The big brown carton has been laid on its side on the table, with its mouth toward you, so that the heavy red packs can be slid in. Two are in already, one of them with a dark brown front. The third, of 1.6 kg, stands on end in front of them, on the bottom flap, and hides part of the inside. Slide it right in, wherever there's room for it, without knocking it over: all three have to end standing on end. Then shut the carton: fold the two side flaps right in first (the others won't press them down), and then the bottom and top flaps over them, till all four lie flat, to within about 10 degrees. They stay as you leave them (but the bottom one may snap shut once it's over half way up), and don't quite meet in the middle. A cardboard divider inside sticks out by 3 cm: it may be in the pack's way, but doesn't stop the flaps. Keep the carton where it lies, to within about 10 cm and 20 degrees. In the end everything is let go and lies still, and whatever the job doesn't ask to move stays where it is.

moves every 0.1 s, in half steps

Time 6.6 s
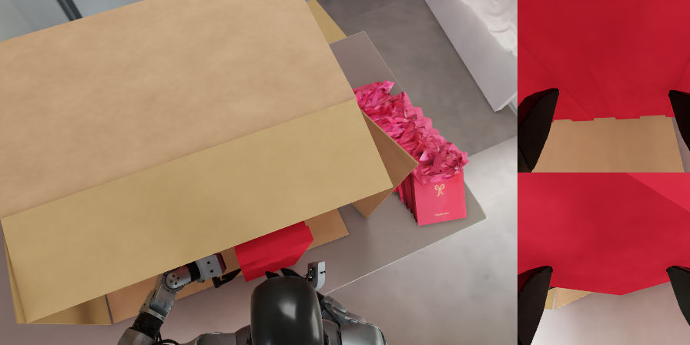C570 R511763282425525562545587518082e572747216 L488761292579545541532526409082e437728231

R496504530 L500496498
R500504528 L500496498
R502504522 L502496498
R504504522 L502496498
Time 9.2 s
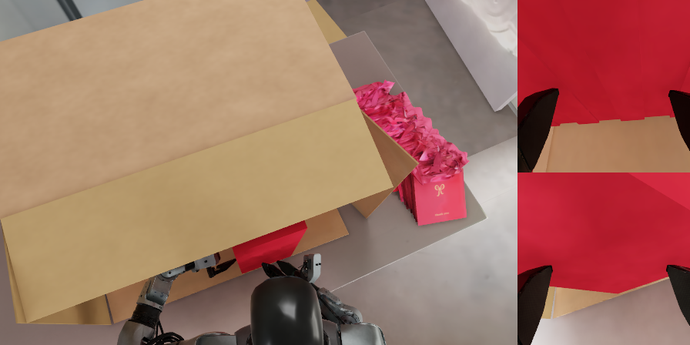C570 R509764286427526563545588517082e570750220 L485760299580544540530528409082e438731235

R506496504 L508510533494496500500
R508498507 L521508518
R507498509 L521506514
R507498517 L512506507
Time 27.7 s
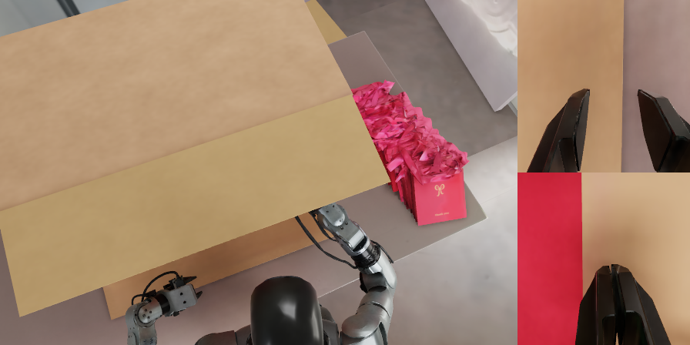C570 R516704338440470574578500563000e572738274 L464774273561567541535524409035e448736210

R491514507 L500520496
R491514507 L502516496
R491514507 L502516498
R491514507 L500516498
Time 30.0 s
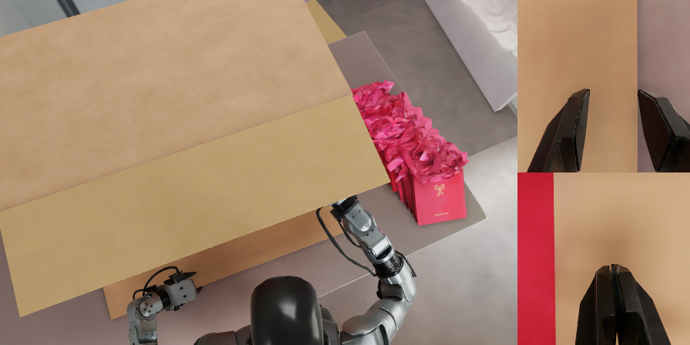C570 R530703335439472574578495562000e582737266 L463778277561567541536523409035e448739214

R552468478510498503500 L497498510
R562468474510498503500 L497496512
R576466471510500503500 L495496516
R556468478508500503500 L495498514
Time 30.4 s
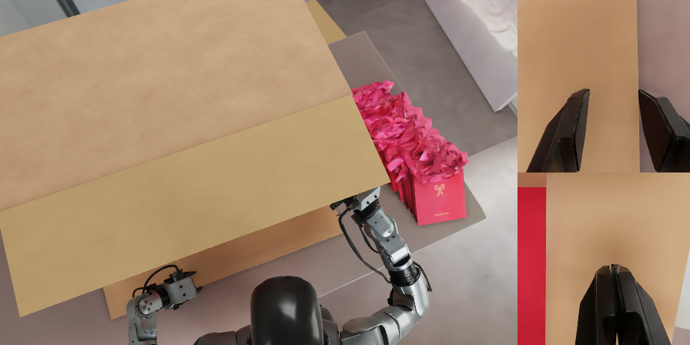C570 R540699331439469573578493562000e588735260 L463778277562568539534521408035e447739215

R556466478508500503500 L495496516
R564468475510498501500e514498473 L493496518
R578466472510500501500e514498467 L492494522504494502500
R561474482506502502500 L492494522504494502500
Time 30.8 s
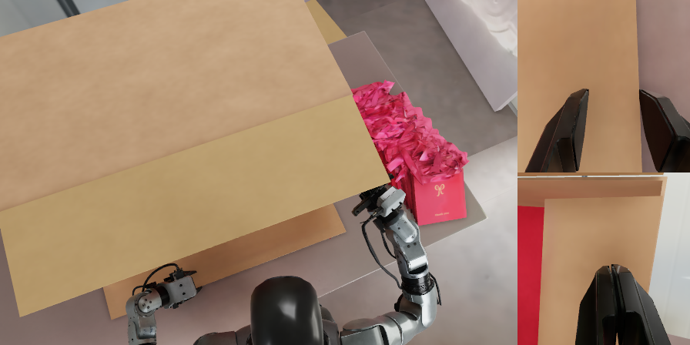C570 R551694327438465571577490563000e591734255 L463778277563568537533520408036e447739216

R562476480506502500500 L492490522506494502500
R568474477506500500500 L490484521508494503500
R580470474508502501500 L490480521508494501500
R558472480508500503500 L490480523508494501500
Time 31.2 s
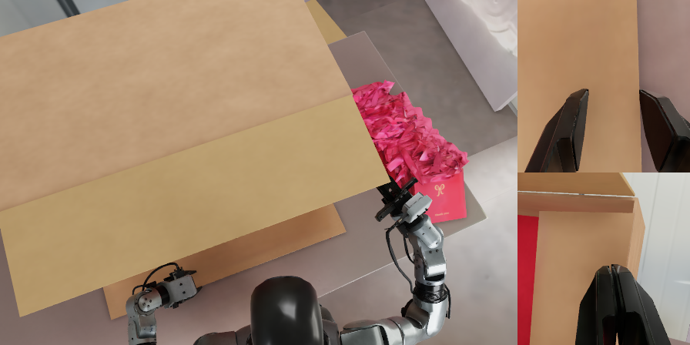C570 R561691323438463570577488562000e593732251 L463778277563569537534518408036e446739216

R547460483506502500500 L490472523510494501500
R545444481506502498500 L490464523510494503500
R545444483 L490462523510496503500
R533438486504502500500 L490462525510496503500
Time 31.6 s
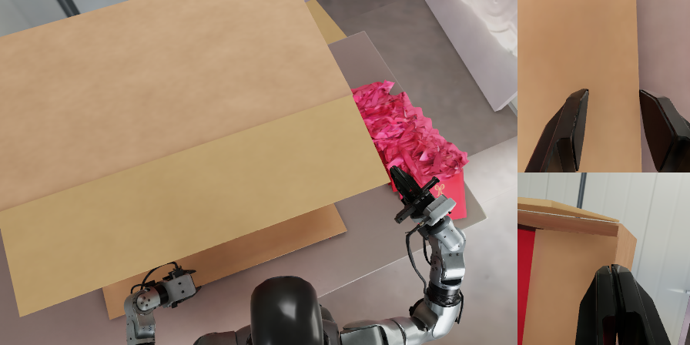C570 R568682320438462569577484561000e595727251 L463775277563569536533517407037e446737216

R519426489 L490462525510494503500
R513418491502502498500 L490460525512494503500
R512450497 L490468525512494503500
R506452496 L490466525512494503500
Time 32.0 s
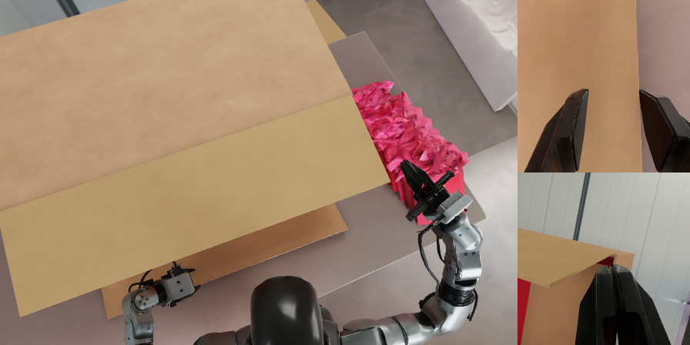C570 R568670318437462568577481561000e597719253 L463771277563569535533517407037e445736215

R494442494500504502500 L490460527512494503500
R492444493e499462512 L490462527512494503500
R472474496 L498474498514482497463
R452496499 L508484469519472491463
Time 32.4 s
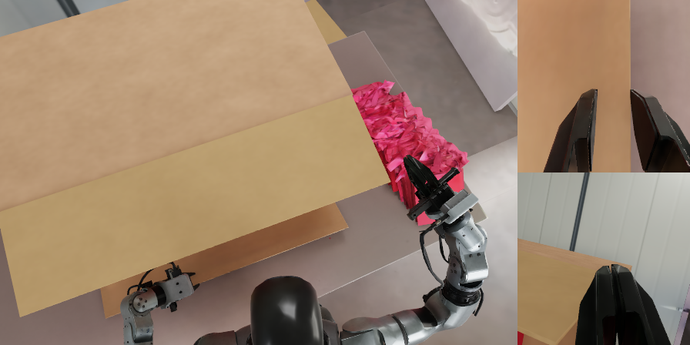C570 R564661316438460568578480559000e597714255 L464768275563567540538518409014e446735213

R446504496 L508482471523474494477
R440512496 L498492478521476493495e544496449
R436522497 L494506473515478489500e545500457
R446520496 L492510477511480489500
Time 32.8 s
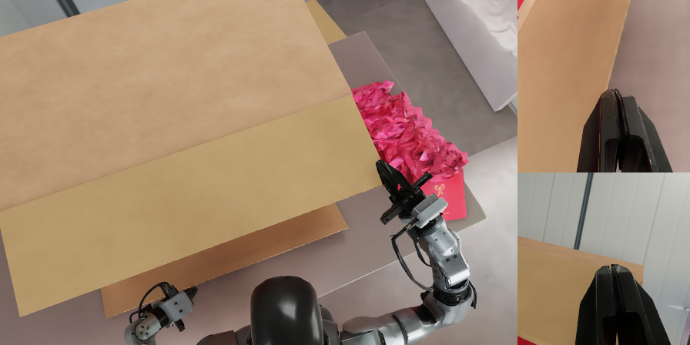C570 R553663315438461568578480560000e596715256 L463768270558558557555524420000e455735202

R464540503494502502500 L487528491511478487500
R477560512492506505500 L480546499511474487500
R483552511494506504500 L482542499507478488500
R487552511494506502500 L479520509509480489500
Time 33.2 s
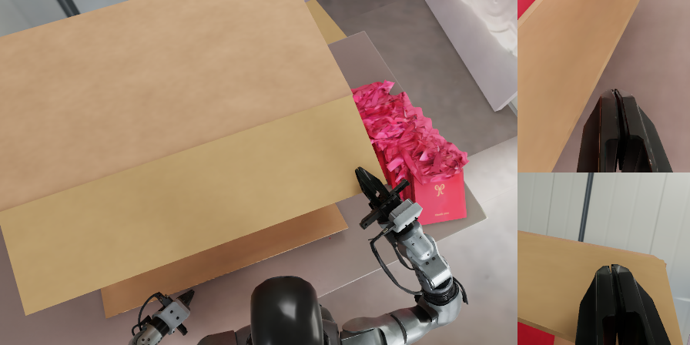C570 R547671315439462570578484560000e595720257 L460774270553550569568524430000e461740201

R491562519494508502500 L472500522513478487500
R495560520492506503500 L474494524513478487500
R490558523494504502500 L476466520515480483500
R488564529494502504500 L472436524519478481500
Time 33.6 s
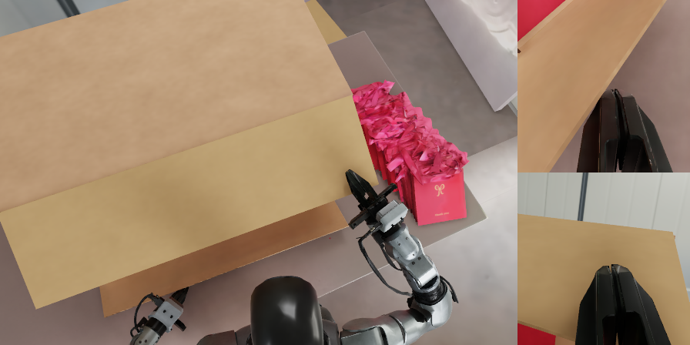C570 R545682318441464572580488559000e594727256 L456772273548540578577522441000e462742202

R490558529494502502500 L478434520517482481500
R486554533494502502500 L484434529517484483500
R483554537494500502500e475534516 L485430539519486481500
R485552539494500502500 L487434539519488483500
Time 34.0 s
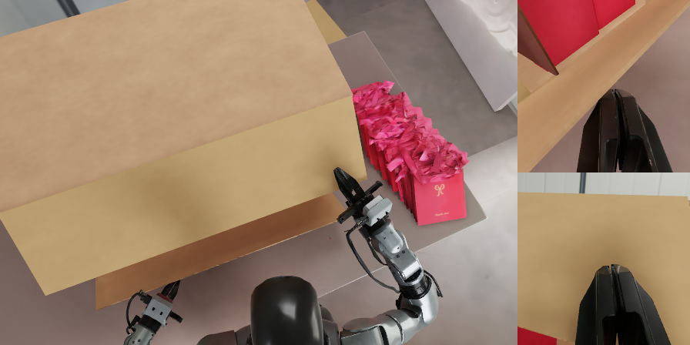C570 R541691323442464573580492560000e590733258 L453761278543527586585519451000e461742202

R483550545492500499500 L485436545517488481500
R480546549492500499500 L482438553515486481500
R483542547492500501500 L482446549513488483500
R482542549494500502500 L482450551509488485500
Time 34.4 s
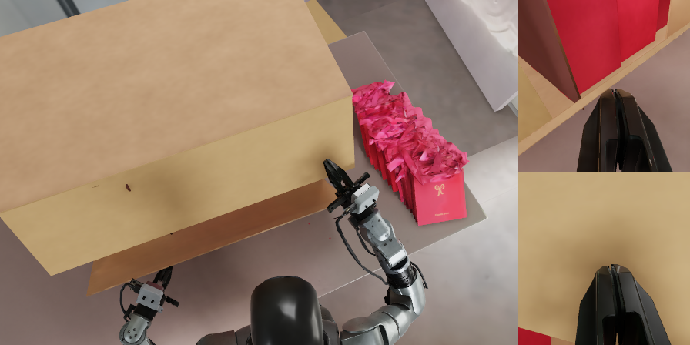C570 R537697330441466573579495561000e585737262 L450752287539515591590514459000e458743206

R478540551494500502500 L480450557507488484500
R483532541 L485458547505492488500
R485526541494500500500 L484464549505492486500
R485522541496500502500 L482466551505492488500
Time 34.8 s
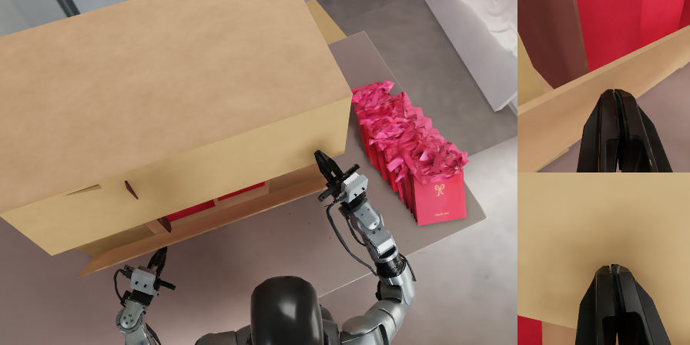C570 R534701337441467574579498562000e581738266 L447745296534510593593509465000e453743211

R488516533 L485474541505494490500
R490514527 L487484535503494490500
R490512523498500500500 L485488535503494492500
R492510522 L487486535503496492500
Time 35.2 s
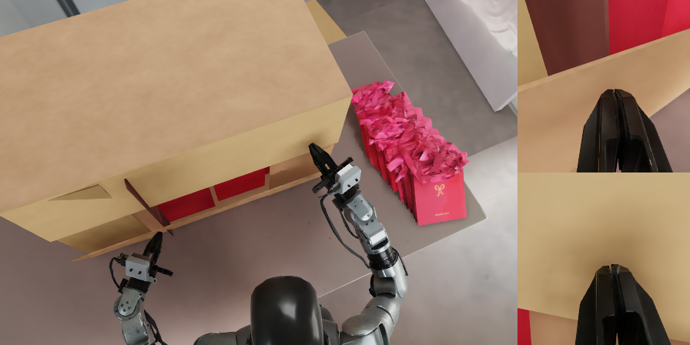C570 R531703342442467574579500562000e578739269 L445742302531506595595504469000e450744217

R495508514 L490490529502496494500
R500504506 L492492524502496494500
L495492520
L495492518
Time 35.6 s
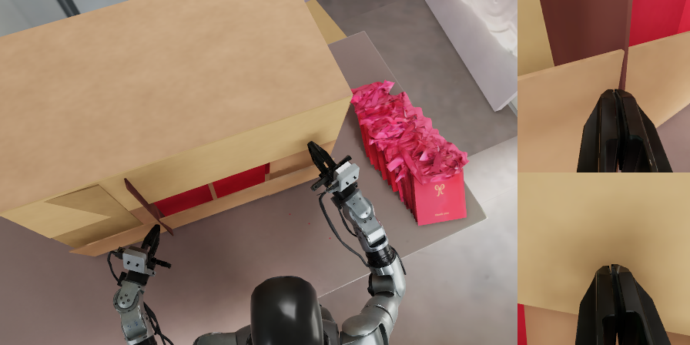C570 R531704343442468574579500562000e577739270 L443742306529505596596502471000e449745220

L495494516502500498500
L497494514
L497492514
L497492516
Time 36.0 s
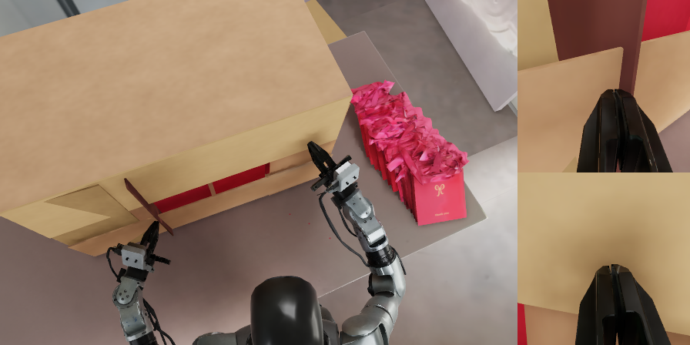C570 R531704343441468574579500562000e577739270 L443742308529504596596501471000e448745222

L497492512
L499494508
L500494504
L500492504
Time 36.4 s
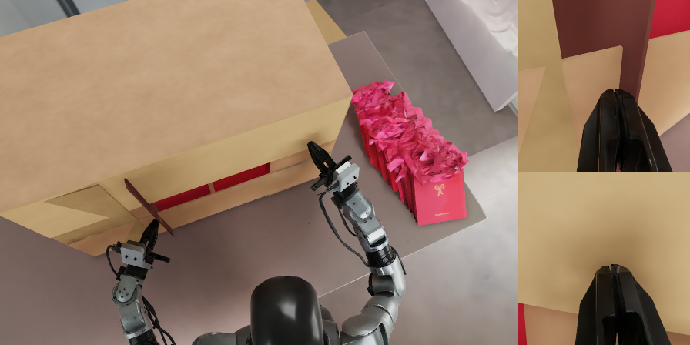C570 R531704343441468574579500562000e577739270 L442742309529504596596500471000e448745224

L502490504
L502490504
L502494502
L502494502
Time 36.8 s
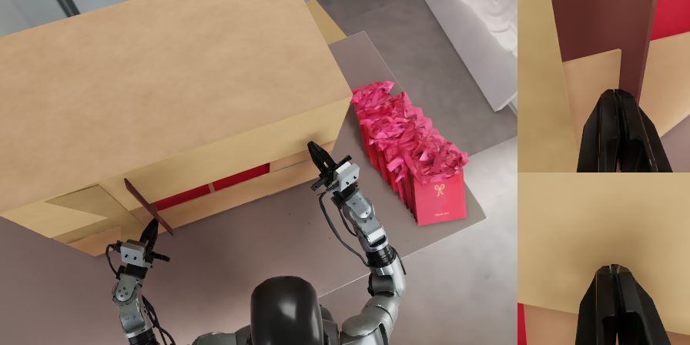C570 R531704343441468574579500562000e577739270 L442741310529504596596501471000e448745224

L500496500
hold
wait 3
R509496481500500500515 L494496477500500500515
R521492461498500500515 L489492457500502500515
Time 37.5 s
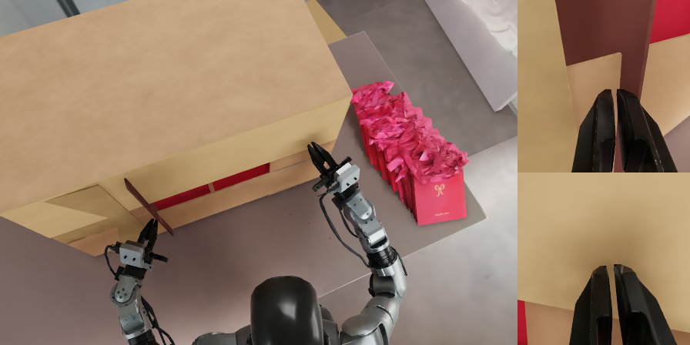C570 R532705342441468575579499561009e578739269 L441740308529504596596502471008e448745222

R532486440500500502535 L483486437500504498535
R535478430500498504526 L479480428502504496526
R528480440502498504513 L482482439504504496514
R526476446502498502528 L482478445504502498529
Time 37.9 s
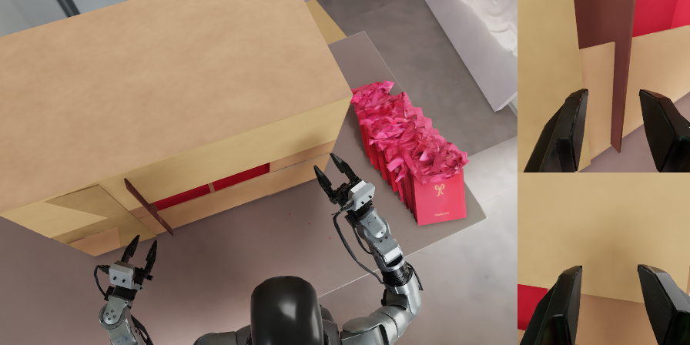C570 R538702331441468575579499562045e585739260 L438738296531504595595501469043e449742215

R526478452500500502527 L482478451502502498528
R525480456500500502515 L481482453502500498515
R521482463 L485484459
R516488477 L486490471
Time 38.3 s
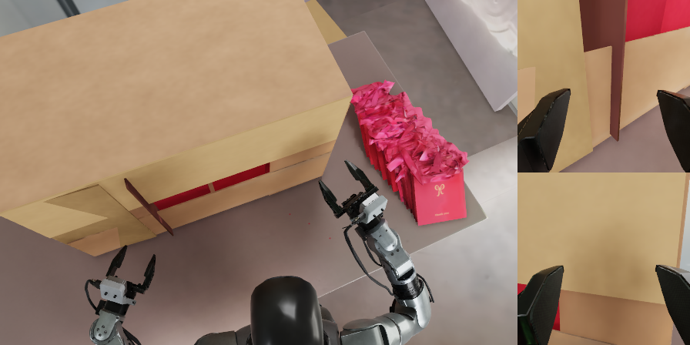C570 R542699324442467574579499562066e589738255 L436735289532503595595502468064e451740210

R513492481500500500516 L488492477500500498517
R513496485498500500516 L489494479498500498517
R511498485498500500509 L489496479498498498510
R509498487 L491496481
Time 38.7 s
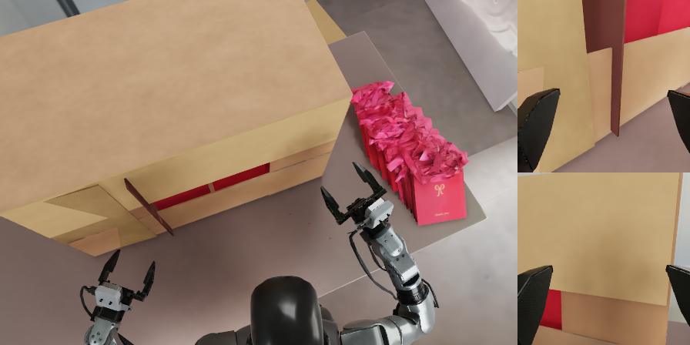C570 R544697322442467574579499561081e590737252 L435734286532503595595503468080e451738209

R509498487 L491498483
R509498489 L491498483
R509500489 L489498483
R509502491 L491500483
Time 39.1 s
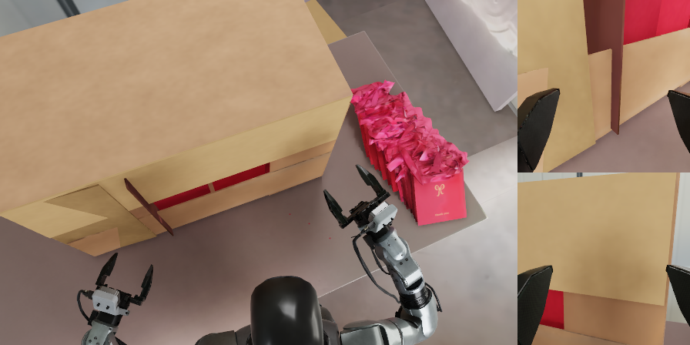C570 R545696320442466574579499561081e591737251 L434733284532503595595503467080e451738208

R506502494 L493502487
R504504498 L495502492
R502506500 L496502496
R502506500 L496504496
R502506500 L496504496
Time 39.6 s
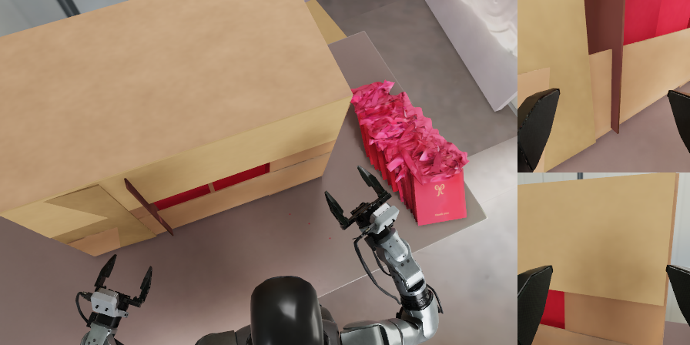C570 R545696319442466574579499561081e591736250 L433732283532503595595503468080e451737207

R502508502 L496504496
R502506502 L496504496
R502504502 L498502498
hold
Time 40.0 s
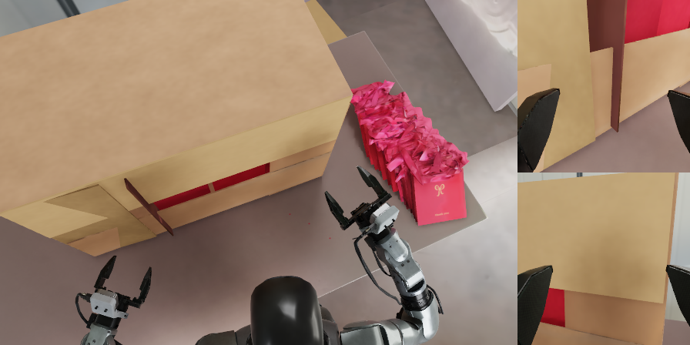C570 R545697319442467574579500561081e591736250 L433733283532503595595502468080e451737207

hold
hold
hold
hold
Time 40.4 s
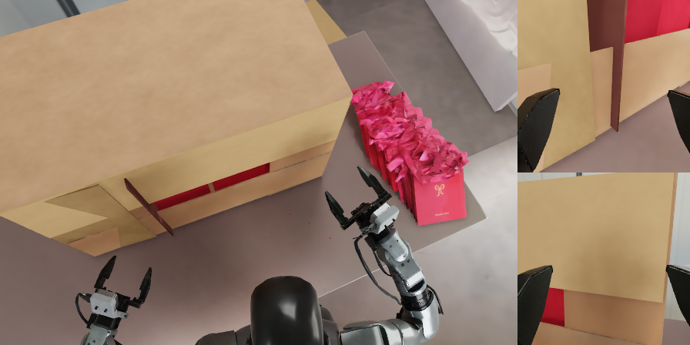C570 R546697319442467575579500561081e591736250 L433733283532503595595501468080e451737207

hold
hold
hold
hold
